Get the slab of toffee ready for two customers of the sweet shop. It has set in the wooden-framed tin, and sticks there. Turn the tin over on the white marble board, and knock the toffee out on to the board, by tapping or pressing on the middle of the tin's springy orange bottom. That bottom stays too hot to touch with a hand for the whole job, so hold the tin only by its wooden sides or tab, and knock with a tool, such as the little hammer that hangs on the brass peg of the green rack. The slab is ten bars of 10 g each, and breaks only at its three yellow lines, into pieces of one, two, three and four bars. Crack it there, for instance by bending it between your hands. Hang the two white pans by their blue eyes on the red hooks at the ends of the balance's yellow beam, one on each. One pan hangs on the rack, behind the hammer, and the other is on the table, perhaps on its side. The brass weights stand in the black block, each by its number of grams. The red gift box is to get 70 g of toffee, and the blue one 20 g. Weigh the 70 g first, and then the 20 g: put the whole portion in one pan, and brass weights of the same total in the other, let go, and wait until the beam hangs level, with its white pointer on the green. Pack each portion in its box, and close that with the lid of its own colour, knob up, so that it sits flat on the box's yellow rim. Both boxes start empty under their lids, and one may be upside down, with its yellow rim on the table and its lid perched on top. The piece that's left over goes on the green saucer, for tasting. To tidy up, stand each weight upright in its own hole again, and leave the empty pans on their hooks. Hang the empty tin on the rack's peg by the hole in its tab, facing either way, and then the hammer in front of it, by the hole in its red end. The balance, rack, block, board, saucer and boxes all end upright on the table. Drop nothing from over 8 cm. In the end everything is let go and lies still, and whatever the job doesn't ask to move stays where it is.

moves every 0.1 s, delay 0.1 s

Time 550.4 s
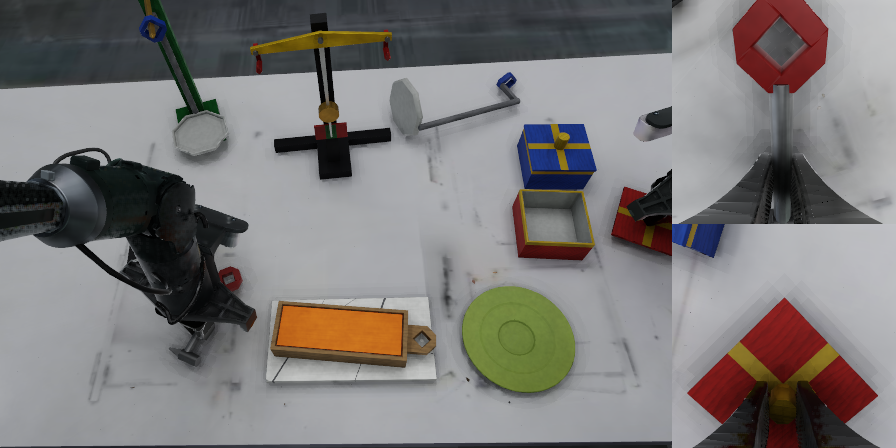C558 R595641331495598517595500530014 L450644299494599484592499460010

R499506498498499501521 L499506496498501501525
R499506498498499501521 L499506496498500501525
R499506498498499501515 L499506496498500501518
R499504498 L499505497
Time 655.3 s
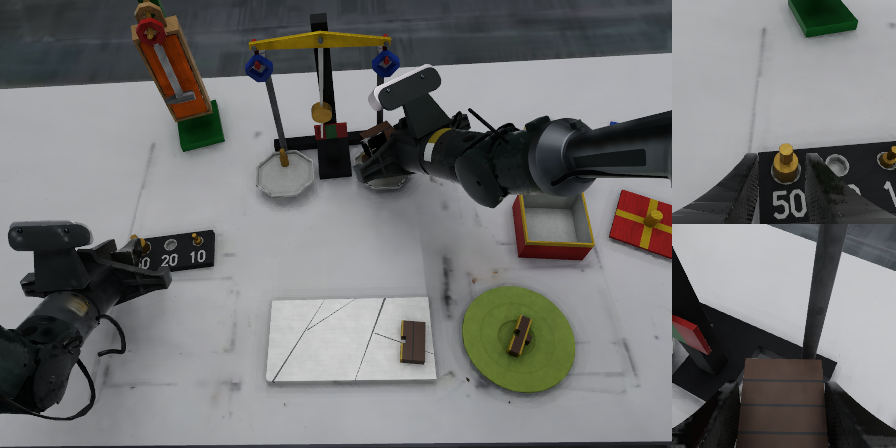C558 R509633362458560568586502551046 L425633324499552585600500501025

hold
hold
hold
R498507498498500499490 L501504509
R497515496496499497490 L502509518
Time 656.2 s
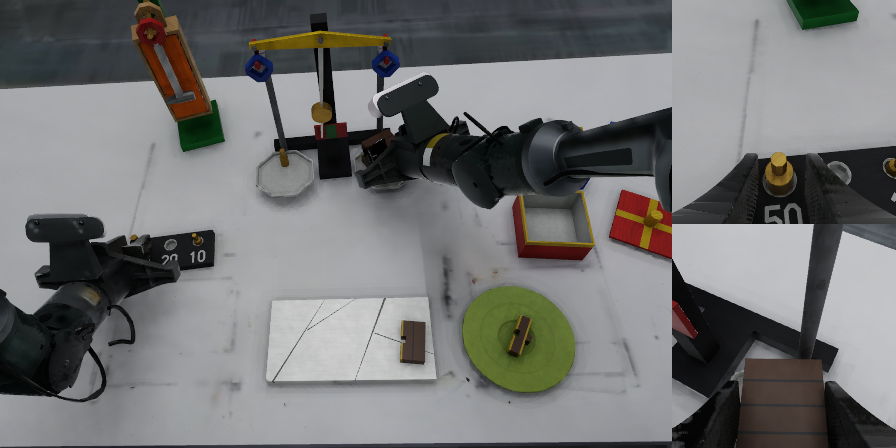C558 R510637361459563566586502551046 L426637328500554584600500500025

R498503499 L499498508503499500490
R497500500 L499497507503499500490
R497500500 L498497507503499500494
R498500499 L498497507
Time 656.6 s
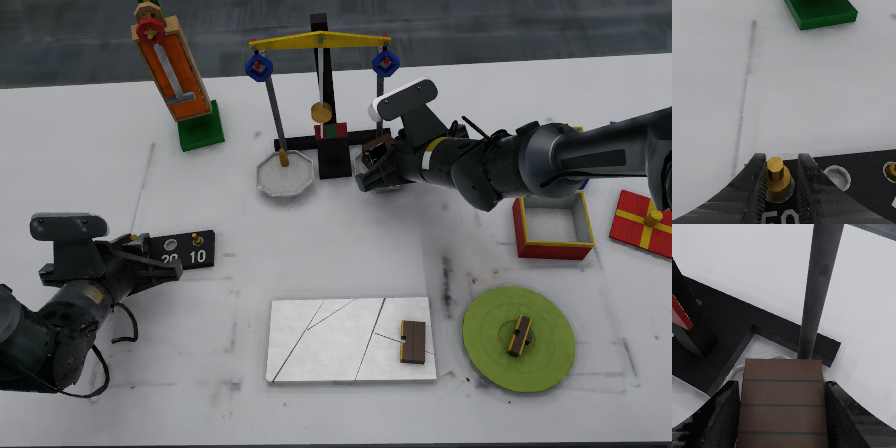C558 R510639361460564565586502551046 L426638329501554584600500499016

R498500499 L498497505
R498500499 L498498503
R498501499500499500514
R499502498500499499513
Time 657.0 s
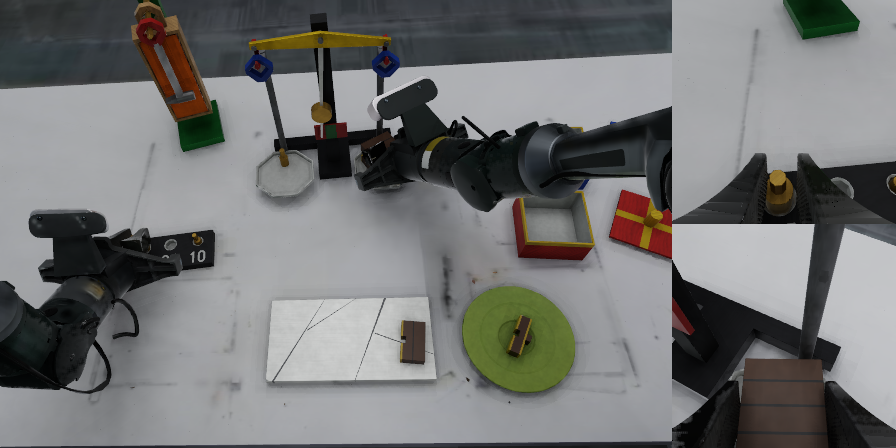C558 R509638362459563566586502551047 L426637330500552586600500500016

R500502498500500500509
R500502498
R500502499
hold
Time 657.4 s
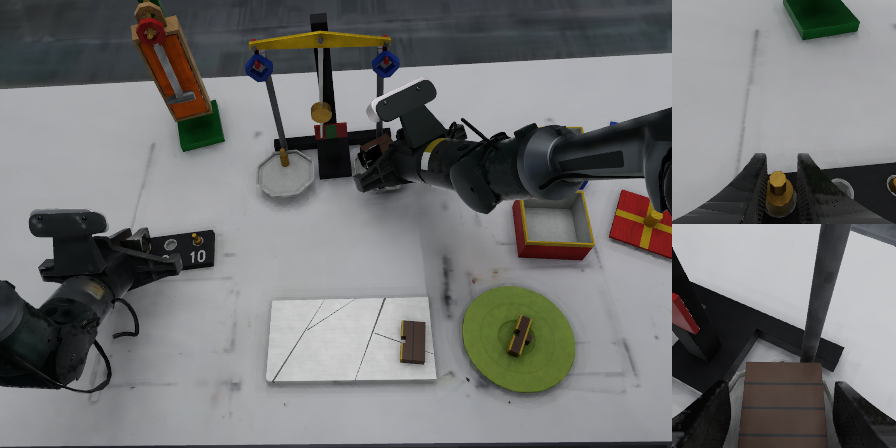C558 R509638361459562566586502551057 L426637330500552586600500500016

L500500500500500500484
L500500500500500500484
L500500500500500500492
L500500500500500500492
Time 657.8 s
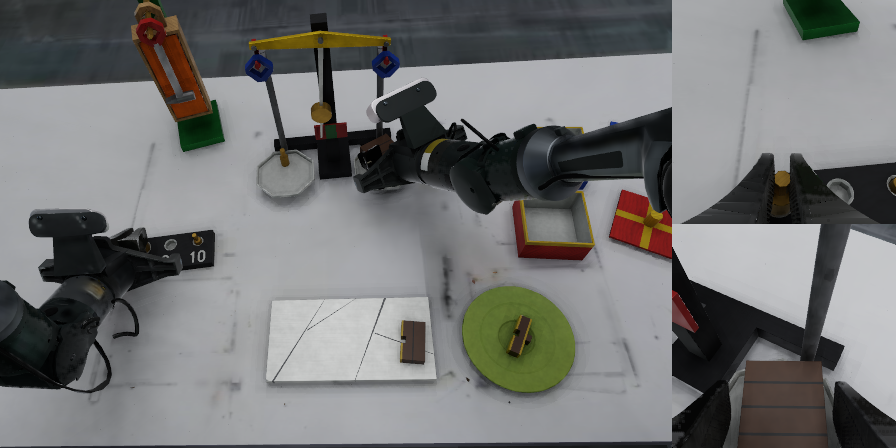C558 R509639361459563566586502551057 L426637330500552586600500500009

L500500500500500500492
R504494495
R509488491
R512481484500500500514 L500496500
R514475481500500500514 L499491499502500500492
R511481486500500500508 L499488499503500500492
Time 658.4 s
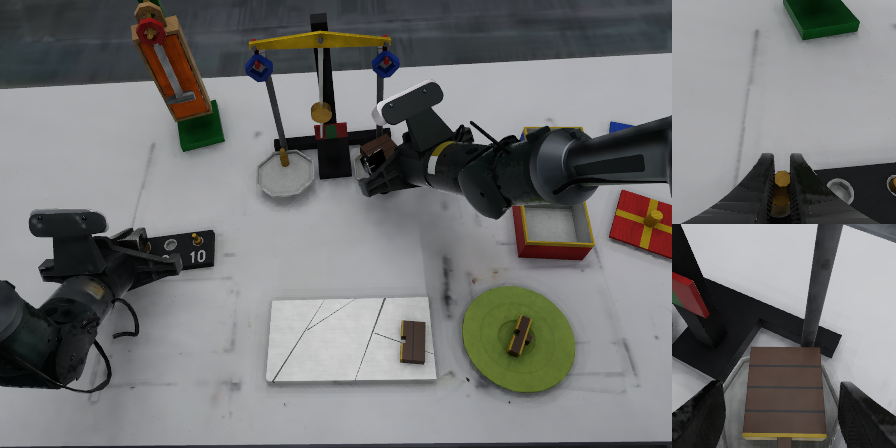C558 R511636357459563566586502552067 L426637331500551586600500500009

R507490493 L499486498504500500492
R504496498 L500485496504500500492
R504498500 L500485495503500500492
R504497501 L507485499503502500492
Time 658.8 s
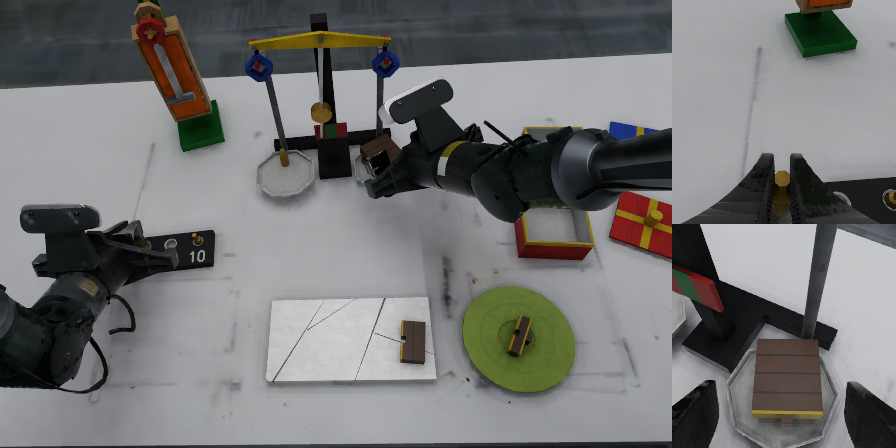C558 R512633355458563566585502552071 L425633331500548588600500500009

R504497501 L514487502502504500492
R503497500 L525490508500507500492
R502498500 L534490514499509500492
L527491513500507499492
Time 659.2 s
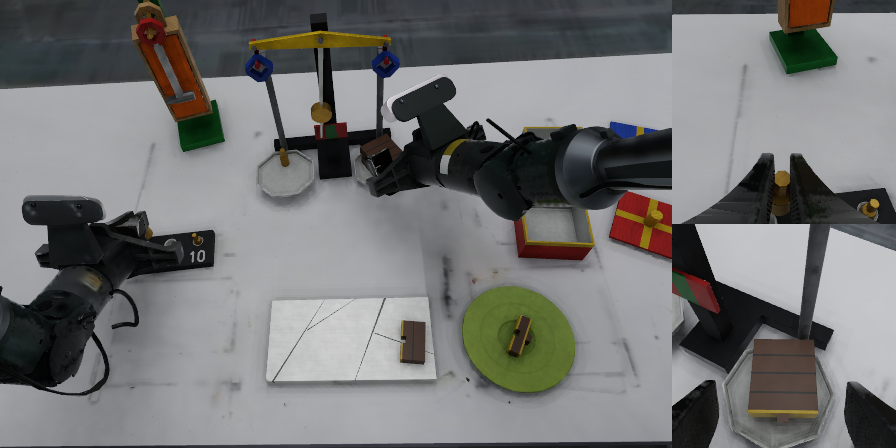C558 R513632355459563566586502552071 L430629333504546589600500495009

L528492514500507499492
L531493516500507499492
L536492518500508500492
L538492519500508500492
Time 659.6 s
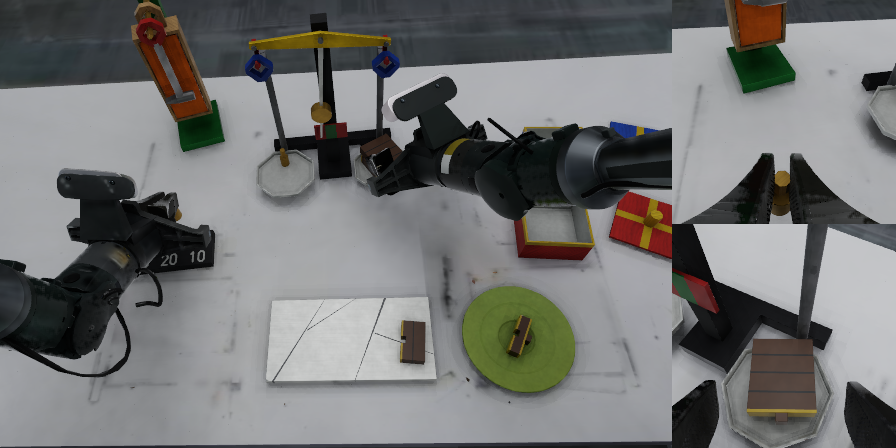C558 R513632355459563566586502552071 L440627338512545588599499487009

L538494519499508500492
L537496518499508500492
L538499517498508501492
L539501517498508501492
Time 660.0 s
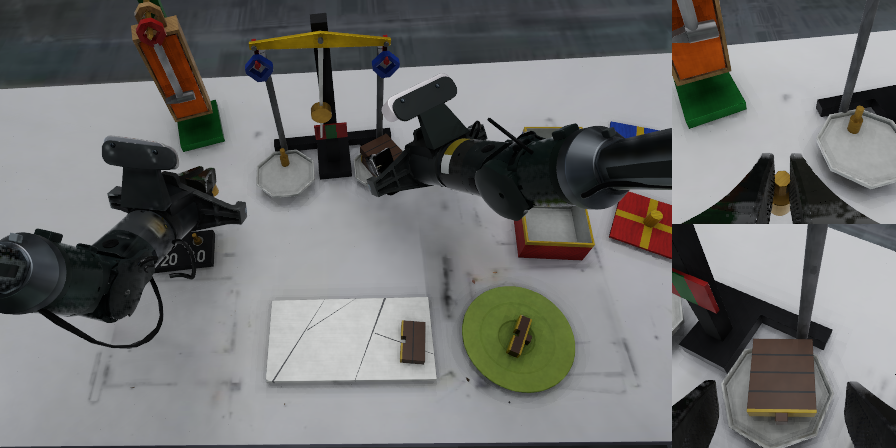C558 R513632355459563566586502552071 L453624345521545587597498478009

L538501517498508501492
L535503515499508501492
L530504513499507501492
L526504510499506501492
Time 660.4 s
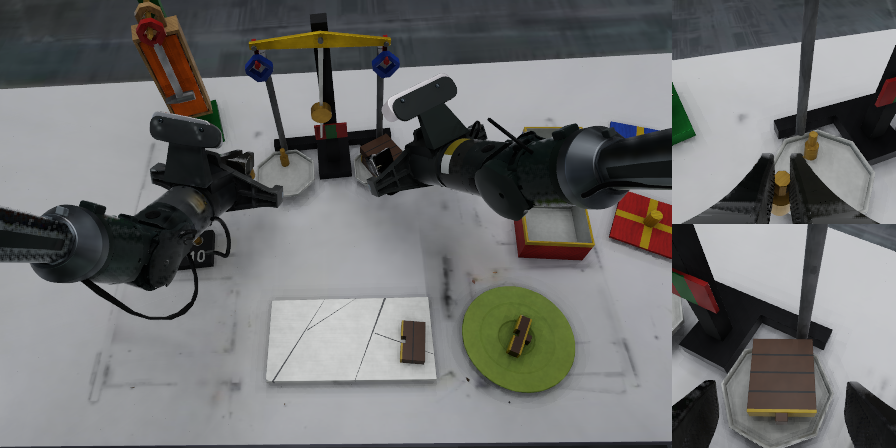C558 R513632355459563566586502552071 L464625351527545585595498470009

L522504508499506501492
L517503505499505501492
L514504504499504501492
L512505503499504502492
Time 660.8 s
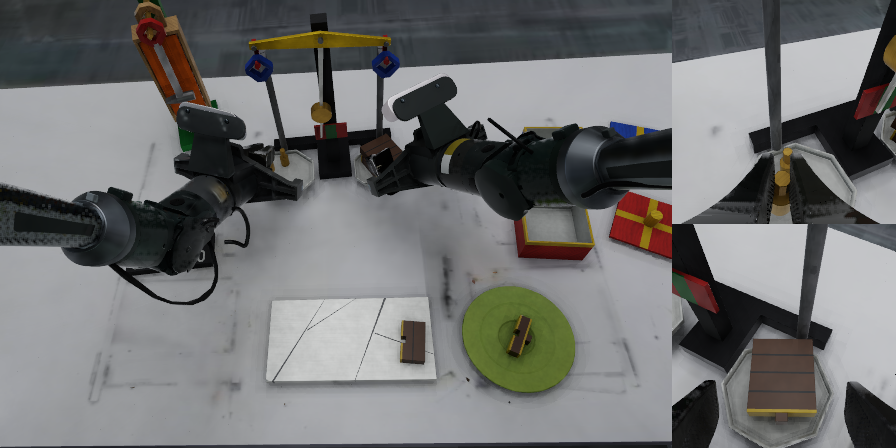C558 R513632355459563566586502552071 L470626355531546583594498466009

L511505502499504502492
L511505502499504501492
L511504502499503501492
L511504502499503501492
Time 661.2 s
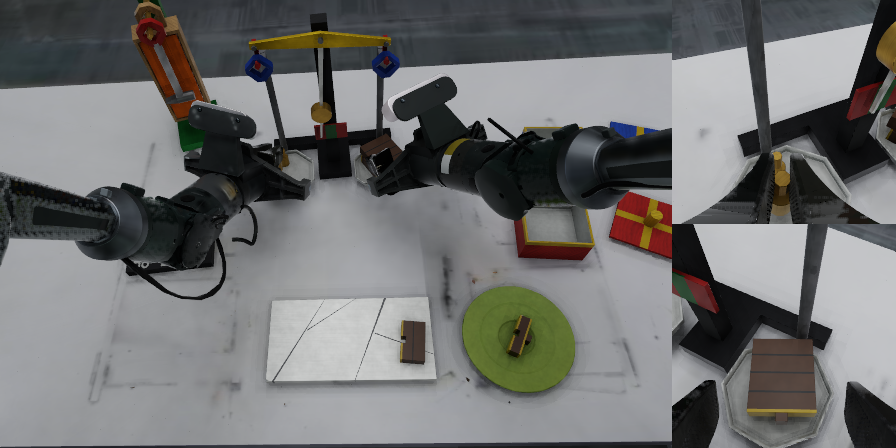C558 R513632355459563566586502552071 L472628356532547582593499464009

L509503501500503501492
L506502500
L504500499
L504498499
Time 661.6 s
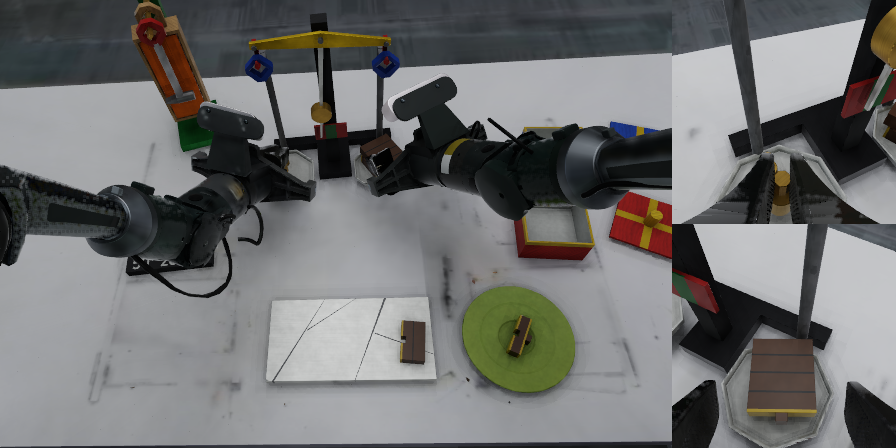C558 R513632355459563566586502552071 L474629357533547582593499463009

L504497500
L504497500
L504498500
L503498500
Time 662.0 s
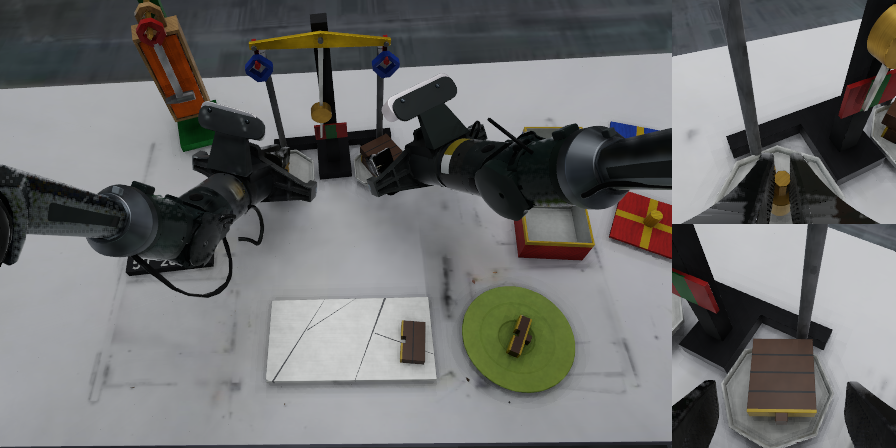C558 R513632355459563566586502552071 L474629357534547581593499462009

L502499500
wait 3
L499503500
L499507500498500500492
L498510500
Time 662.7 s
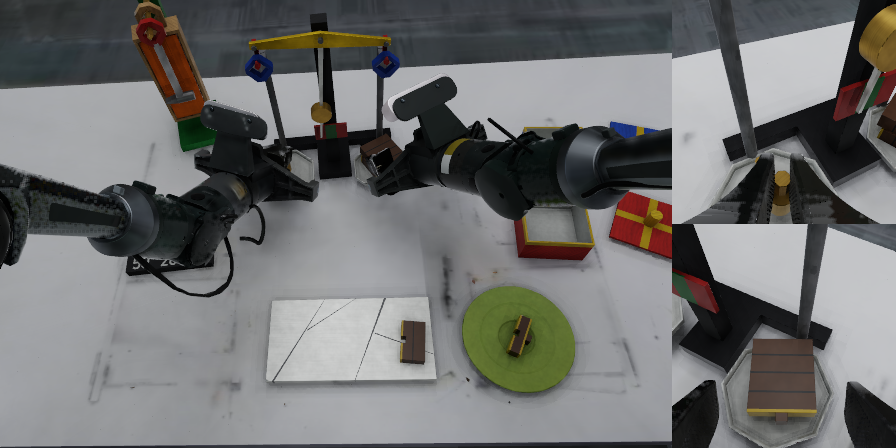C558 R513632355459563566586502552071 L475629357534547581592499461009

L498512500497499501492
L497513500497499501492
L496512500497499501492
L496511500
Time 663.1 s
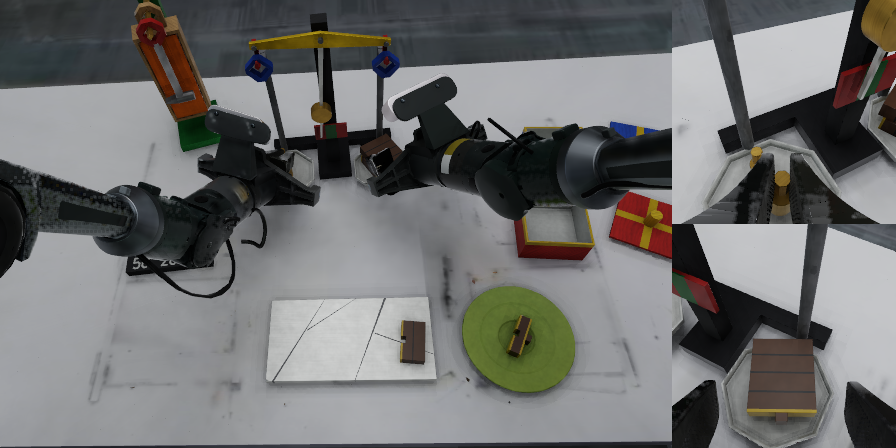C558 R513632355459563566586502552071 L475632356534549580592499461009

L497509500
L497507500
L497505500
L497504500499499500518
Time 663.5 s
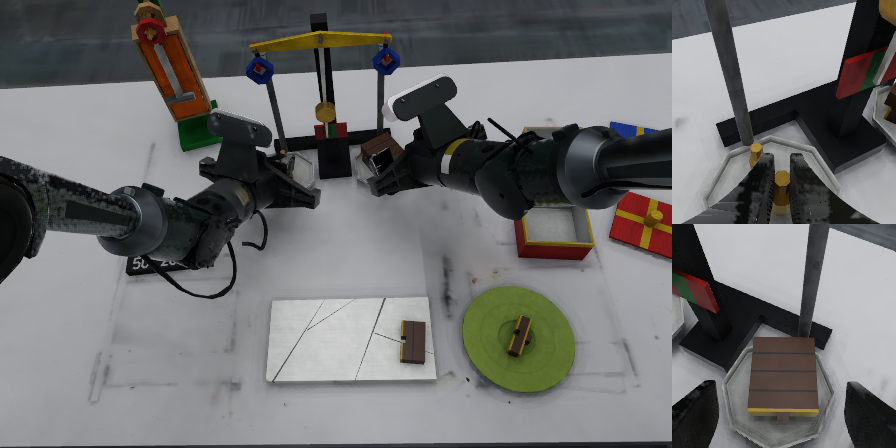C558 R513632355459563566586502552071 L475634356534550580592499461009

L497504500499499500518
L497504500499499500513
L497503500
L498502500
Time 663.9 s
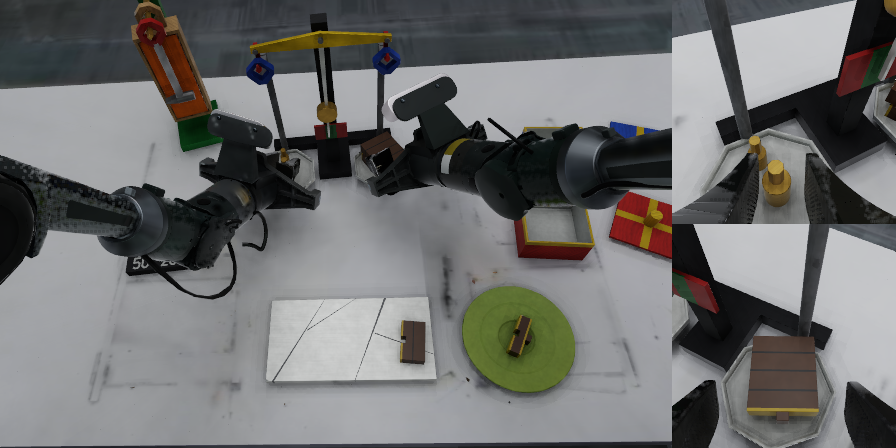C558 R513632355459563566586502552071 L475634356534550579592499461025

L498501500
L498501500
L497498495
L496496491
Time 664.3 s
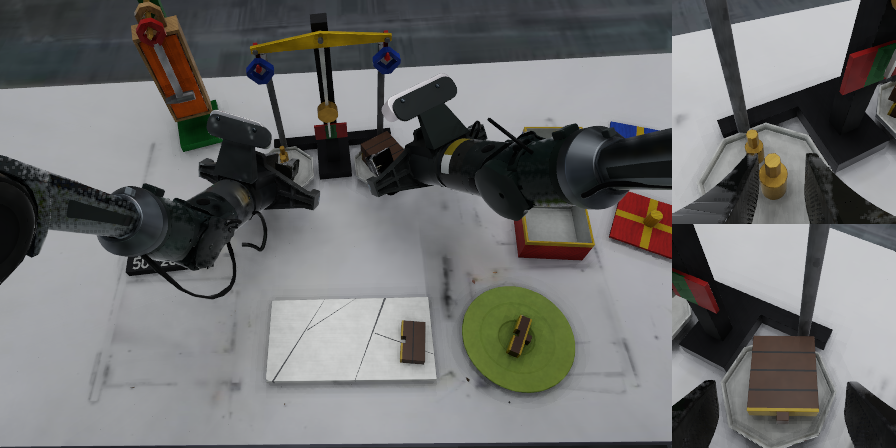C558 R513632355459563566586502552071 L475634356534551579592499461025

L496495488
L496493488
L497492489
L498491490
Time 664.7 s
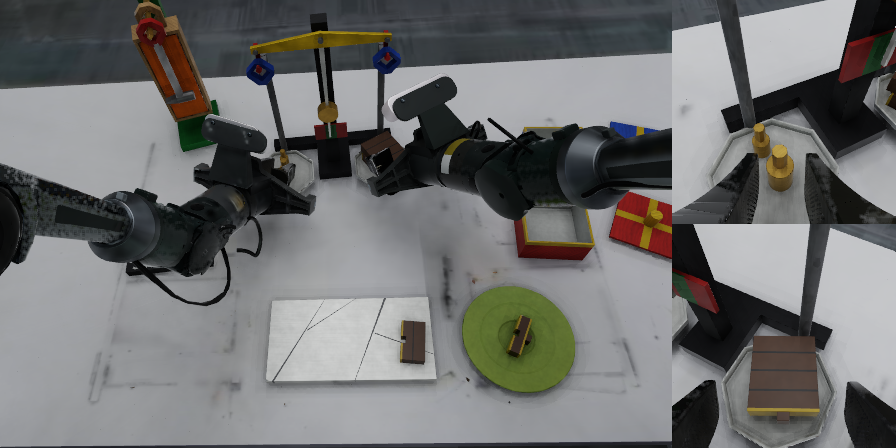C558 R513632355459563566586502552071 L474634354533552579592499461025

L498491490
L497492490
L498493493
L499495495
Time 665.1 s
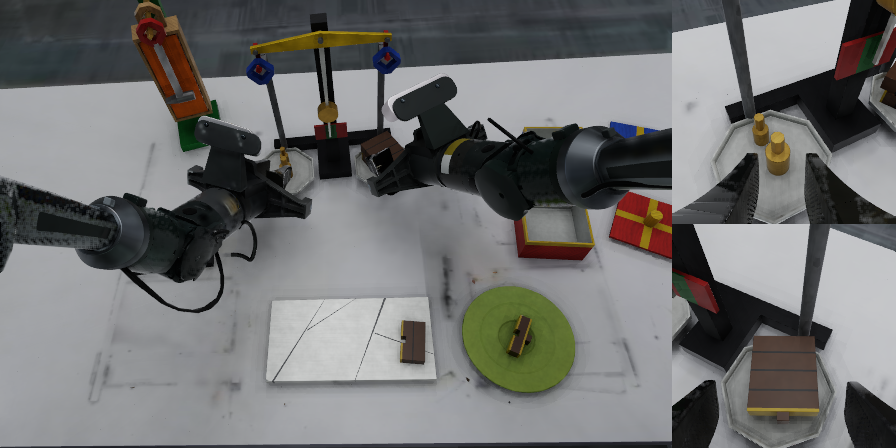C558 R513632355459563566586502552071 L473632351533552579592499461025

L500496496
L500497497
L500497497
L500497497
L500497498
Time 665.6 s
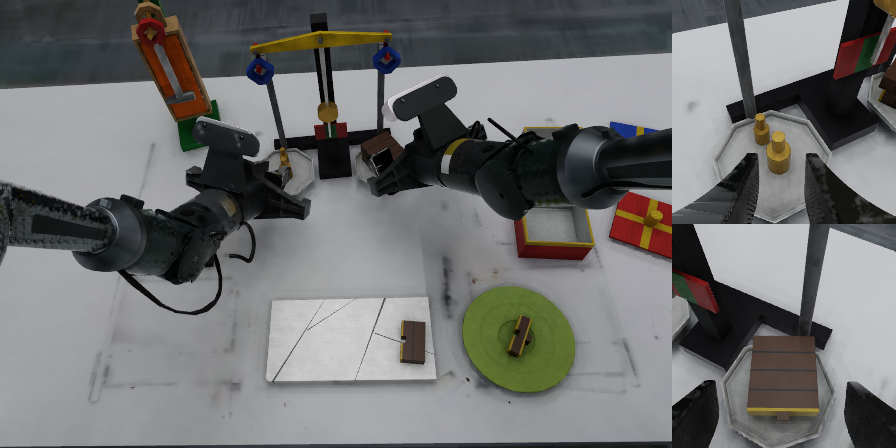C558 R513632355459563566586502552071 L472632351533551579592499461025

L500498498
hold
hold
hold
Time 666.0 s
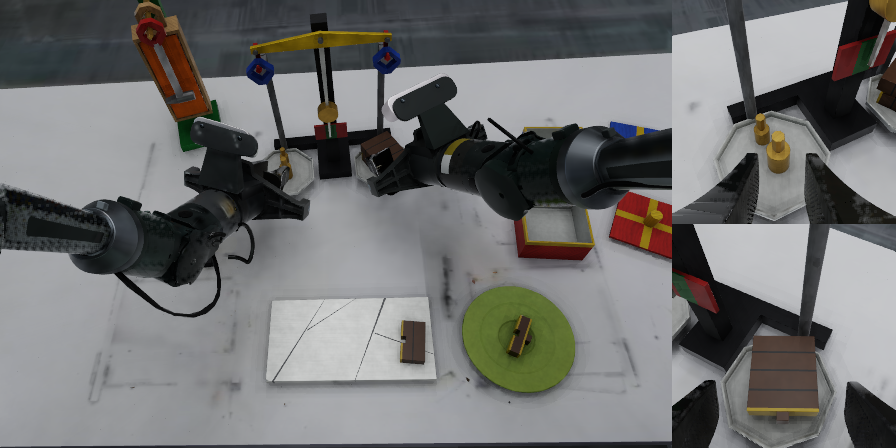C558 R513632355459563566586502552071 L472631350533551579592499462025

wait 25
R496506505 L500501508
R493511510502500500500 L501502516499500501500
R490516514 L504505520
R488518517503500501500 L505510521
R488514516503500502500 L505513517
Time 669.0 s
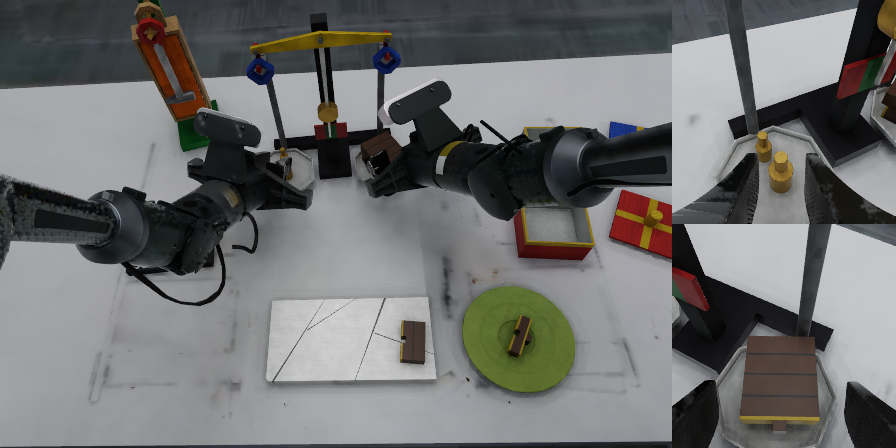C558 R512636357459563566586501551071 L473630354533550580593499462025

R488511513504500502500 L504514514
R491508508503500502482 L502510509
R493507505502500501482 L501507506
R495504503502500501490 L500505504499501501490
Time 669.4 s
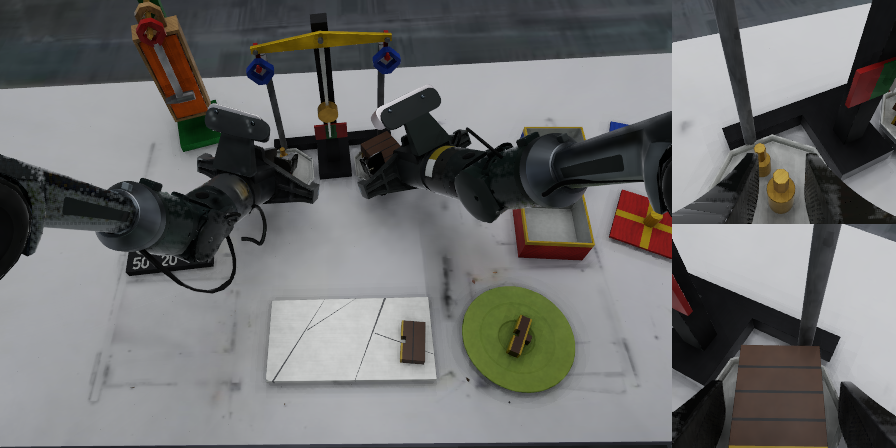C558 R510640360459561567586501551059 L475633358533550580593499462025

R495502503 L500505503499501501490
R495500503 L499505503499500501494
R496500502 L500504503
R496500502 L499503502
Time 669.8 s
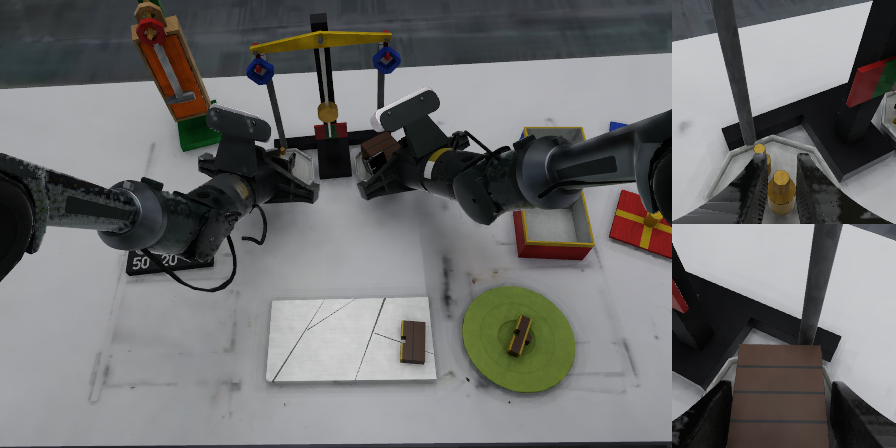C558 R510641361459561568586501551054 L475633358533551580592499462016

R496500502 L499502501
R496500501
R497500501
R499499501500500501481 L501500500500500501484
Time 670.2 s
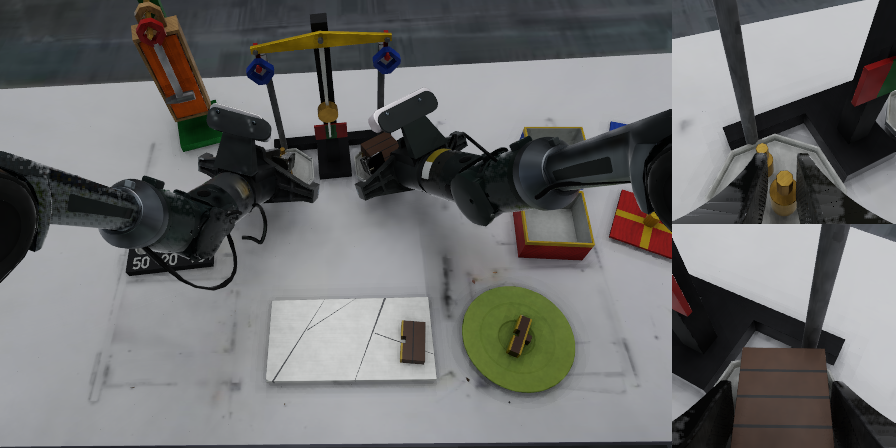C558 R509641361459560568586501551054 L474634358533551579593499462016

R500500500500500500481 L500500500500500500484
R500500500500500500490 L501500500500500500492
R500500500500500500490 L501500500500500500492
R500500500499500500490 L500500500500500500492
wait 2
R502495498500500500490 L500494499501500500492
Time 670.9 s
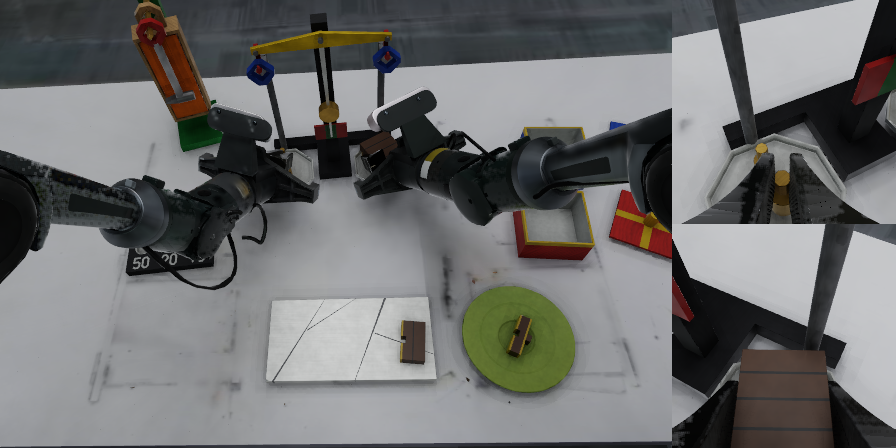C558 R509641361458560569586501551046 L474634358533552579593500462008

R503489496501500501490 L500489499502500499492
R504483494 L499486497
R504479493502500501490 L498482496503500499492
R510478491501502501490 L498483493
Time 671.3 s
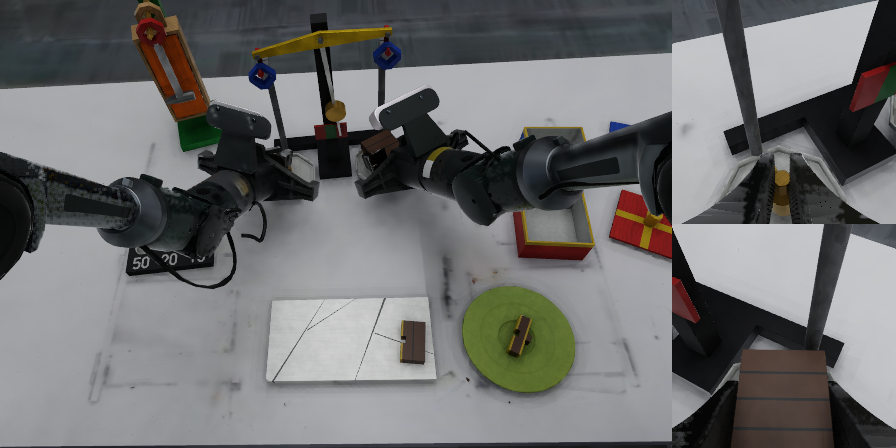C558 R509638360458559569586501551046 L475632359533551580592500462008

R517479488500505500490 L497484492502500499492
R528482485498509500490 L490485490502498499492
R536484483497512500490 L484486488502495498492
R533487485497510500490 L484488490501494498492
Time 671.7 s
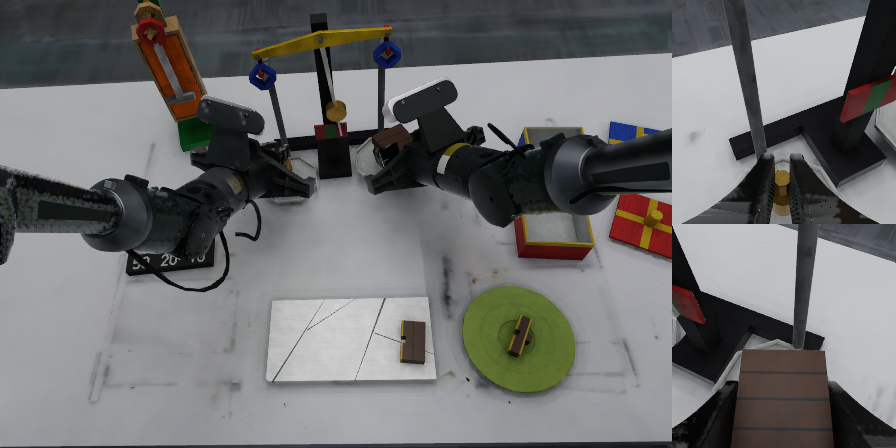C558 R514632356462559571589502546046 L474628356533549581593500462008

R535489485497510499490 L475490489502491498492
R538490484497511499490 L467491487502489498492
R541490482497512499490 L462492484502488498492
R542491482497512500490 L458493483503487498492
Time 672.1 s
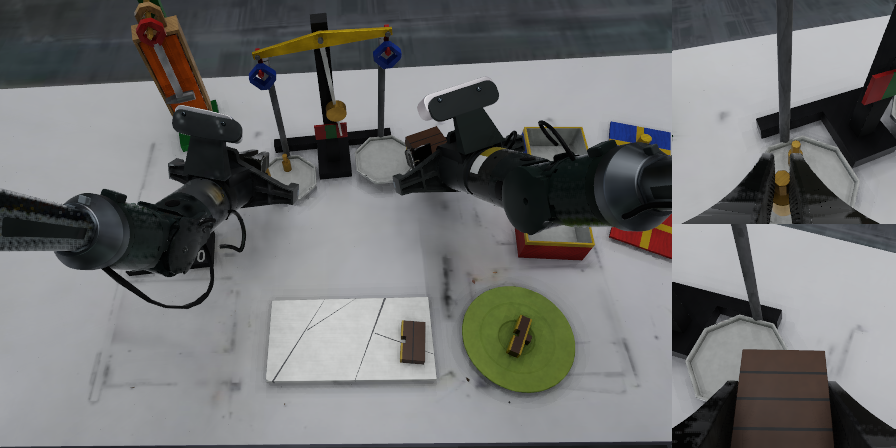C558 R525629351470562573593503536046 L466627352527550583595498470008

R541493481497512500490 L457494482503487499492
R541494481497511500490 L456495481503486499492
R530496485498508500490 L466495486503489499492
R530497485498508500490 L466496485503489499492
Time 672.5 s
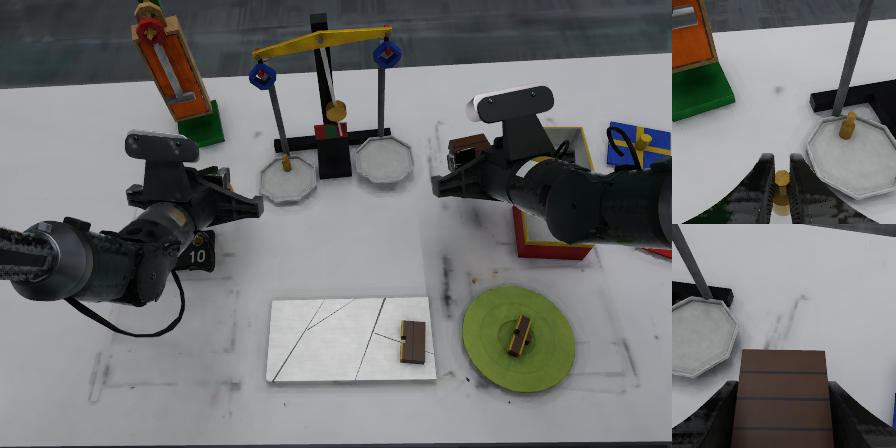C558 R538626346480564574597504523046 L454627346516549586599498483008

R532498483498509500490 L463498483503489499492
R537499480497511500490 L458500480502487499492
R530500484497509500490 L467499485502489499492
R527502484497509500490 L469500485502489499492
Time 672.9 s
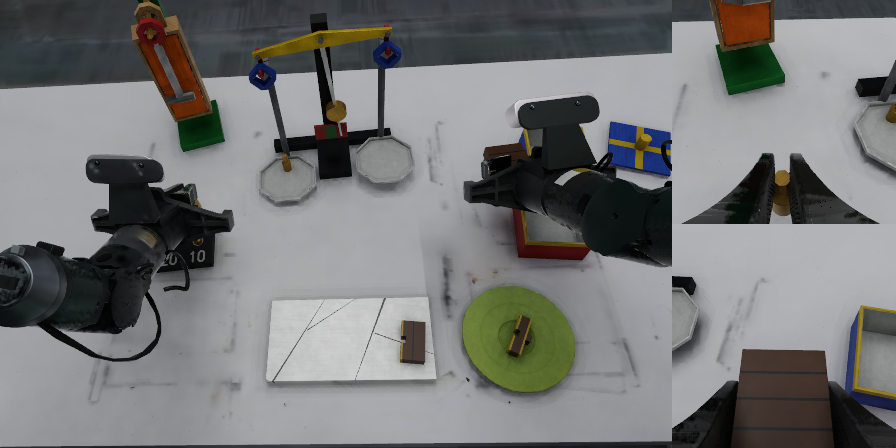C558 R547625341487565574599505513046 L443628340506549587600498494008

R525503484497508500490 L470500485503489499492
R524504484497508500490 L470501484502489499492
R522503485498508500490 L472501486502490499492
R517502488499506500490 L478501489502492500492
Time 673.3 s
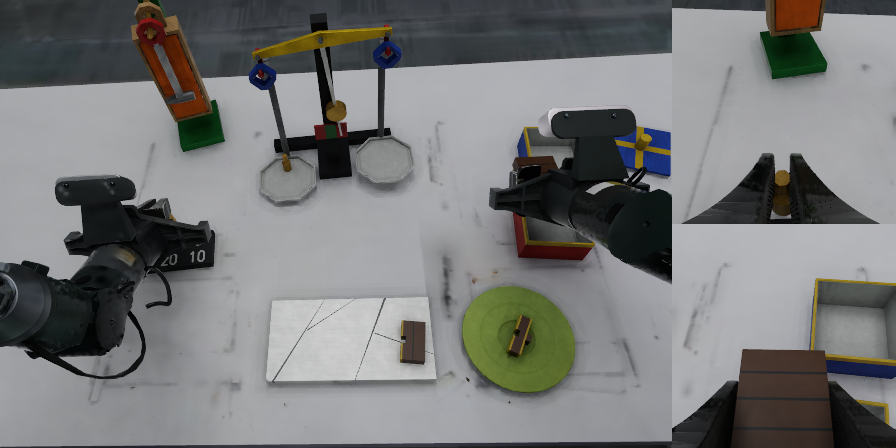C558 R555626336494568573600506504046 L434629336497549587600498504008

R514502491499505500490 L483502491502493500492
R513502493499505500490 L485504492501493500492
R512501494500505500490 L486505492500494499492
R511501495500505499490 L487505492500494499492
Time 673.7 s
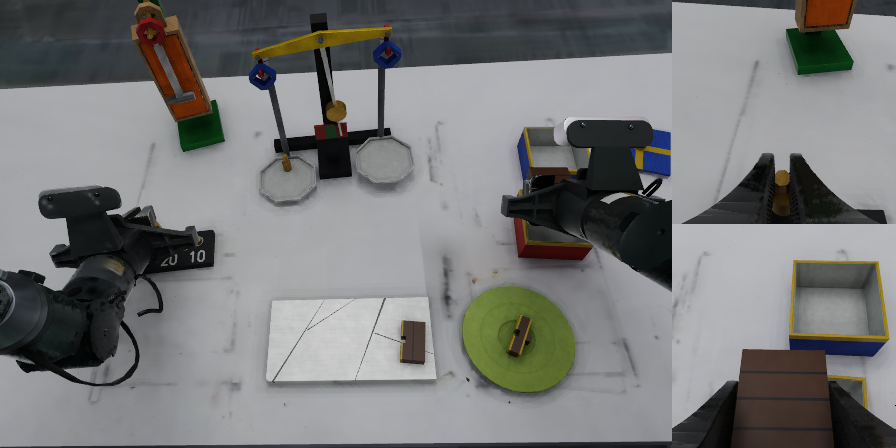C558 R558628333497569572600506498046 L430630334492548587599498510008

R511501495500504499490 L488505492500495500492
R511501495500504499490 L488505492500495500492
R510501495500504500490 L488504492500495500492
R508500496 L490503493501496500492
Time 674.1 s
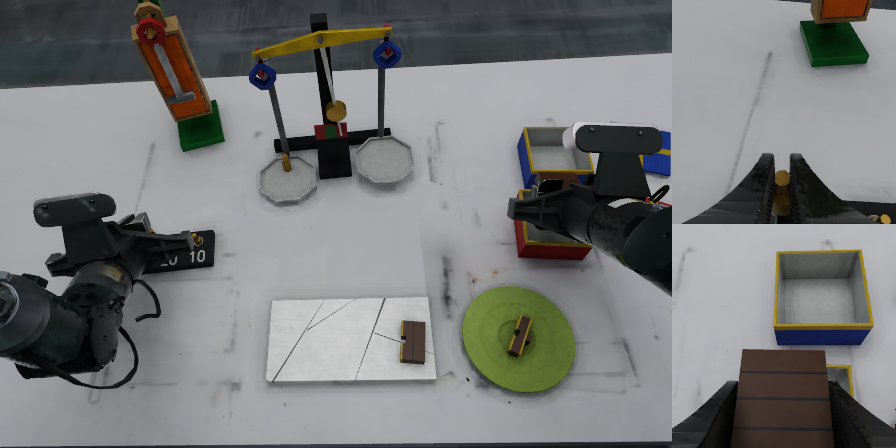C558 R560629332500570571600506494046 L428632332489549587599498514008

R507499498 L492501495501497500492
R505499498 L494500496
R505498499 L495500496
R504498499 L495500496
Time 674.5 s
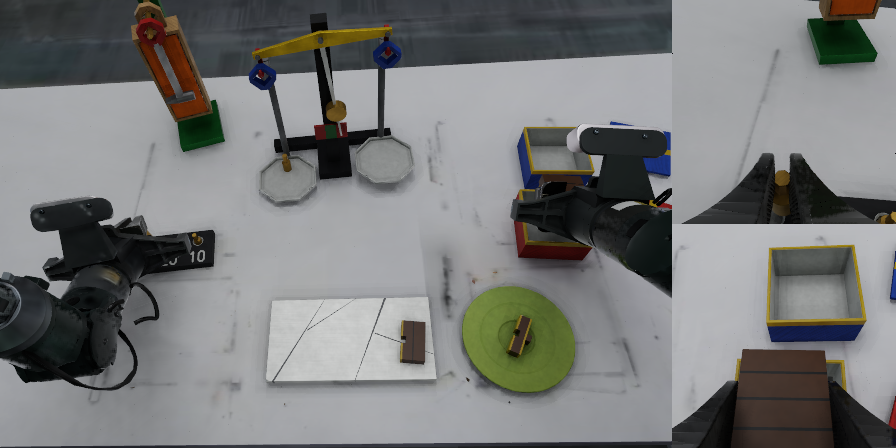C558 R561629331501570571600506493046 L427632332487549586599498515008

R504498499 L495499496
R503499499 L496500497
L498500498
hold
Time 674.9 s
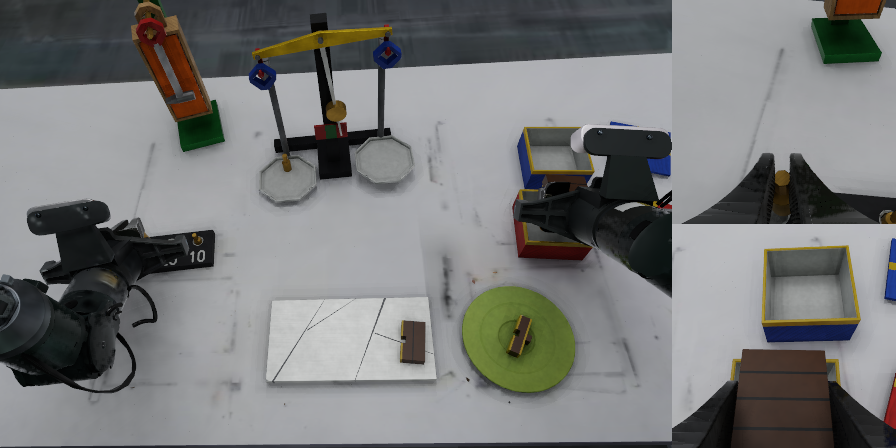C558 R562629331502570571599506492046 L426632331486548587599498517008

hold
hold
hold
R499503500499500499490 L499503499499500500492
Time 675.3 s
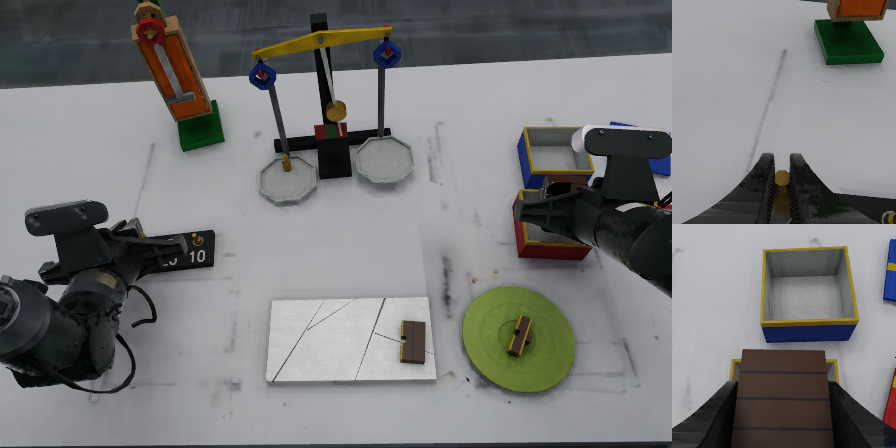C558 R562629331502570572599506492046 L425632331486548587598498517008

R498505500498500499490 L498506497498499501492
R498510501497500499490 L498508497497500501492
R498515501495500499490 L499507498
R497517502494499499490 L499506498498500501492
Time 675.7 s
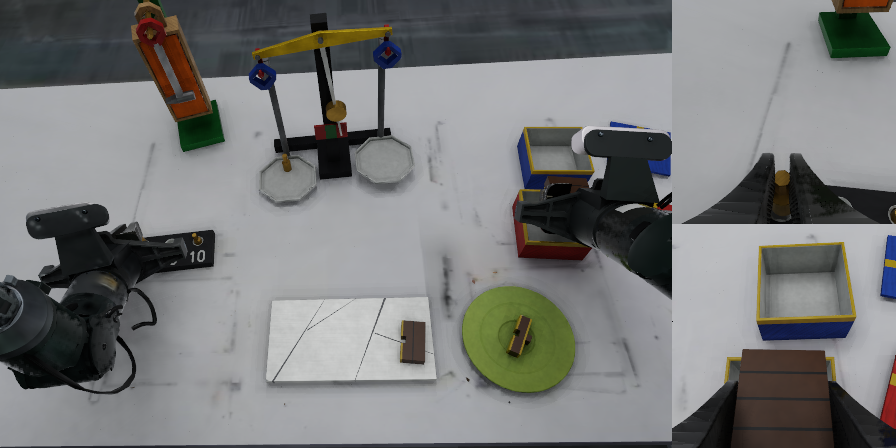C558 R563630331503571570599505491046 L425634330485550586598499518008

R497517503495499499490 L500506498498500501492
R496517502495499499490 L501505499
R496518502494499499490 L500505499498500500492
R497516502495499499490 L500505499
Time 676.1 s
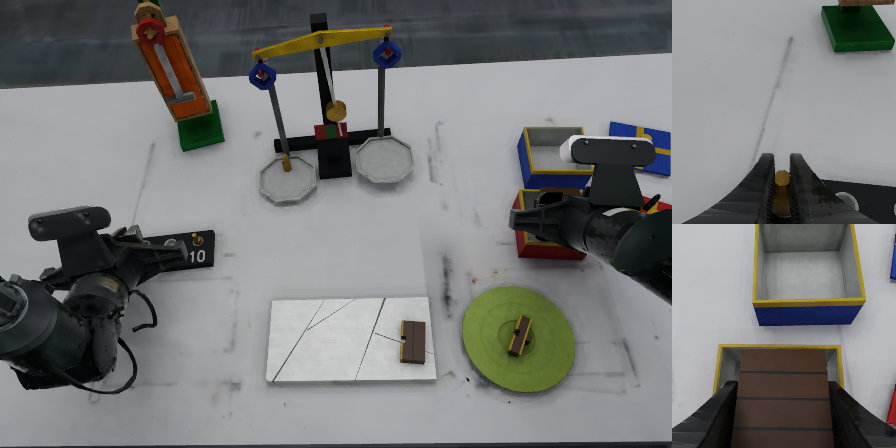C558 R563635331504575566600503491046 L424635330484550585598499519008

R497514502495499499490 L500505499
R497511501496500500490 L501505499
R497508502 L501505499
R497506501 L501504499
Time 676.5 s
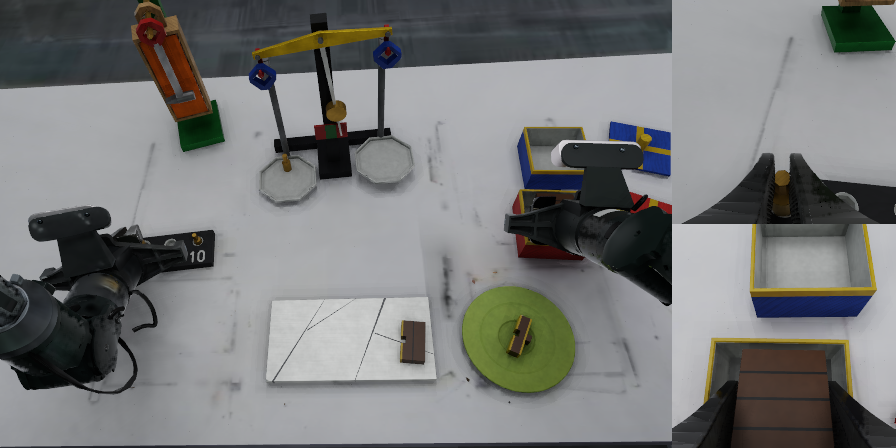C558 R563639331504577564600501491046 L424635330484550585598499519008

R497505500 L501505499
R497503501499499500514 L501504499
R497503501499499500505 L501504499
R497503500 L501504499
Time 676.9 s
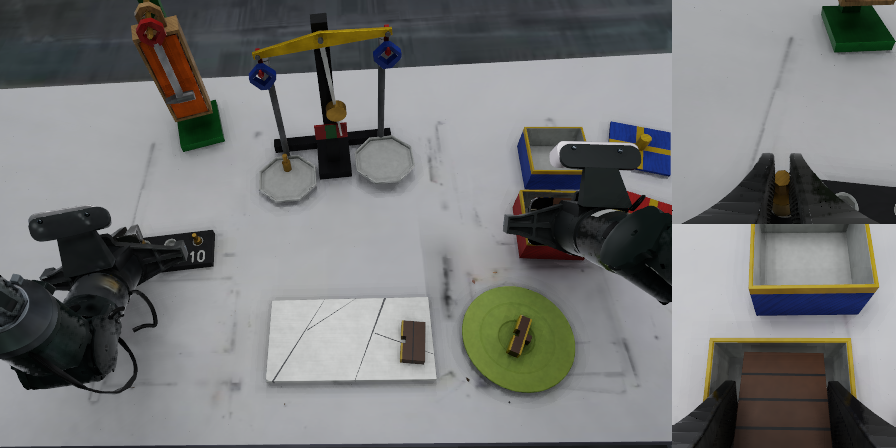C558 R563639332505577564600501491051 L424635330484550585598499519008

R498504499 L501504499
R499502499 L501503499
R499502498 L501503499
R499502498
